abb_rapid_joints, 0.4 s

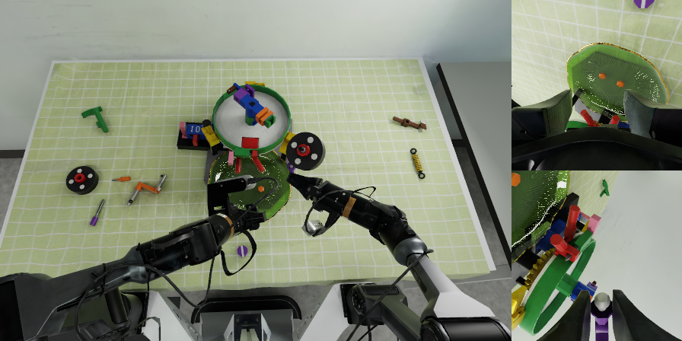R joints -1 70 -23 -76 -55 -72, 266 -121 208, 58 77 -26, -26 48 84, 15. L joints -65 80 -58 20 43 -82, 192 -1 180, 42 -35 -84, 0 92 -39, 55. Camera -3 1 868, 41 -4 -91, -4 -100 3
T_ROB_R: MoveAbsJ [-0.5,69.5,-22.7,-76.0,-54.7,-72.3], vmax, fine, tool0;
T_ROB_R: g_MoveTo 14.7;
T_ROB_L: MoveAbsJ [-64.6,80.3,-58.2,20.0,42.7,-82.4], vmax, fine, tool0;
T_ROB_L: g_MoveTo 54.5;

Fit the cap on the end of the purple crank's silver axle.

T_ROB_R: g_MoveTo 0.0;
T_ROB_L: MoveAbsJ [-64.1,87.5,-59.7,13.4,46.3,-78.5], vmax, fine, tool0;
T_ROB_L: g_MoveTo 54.1;
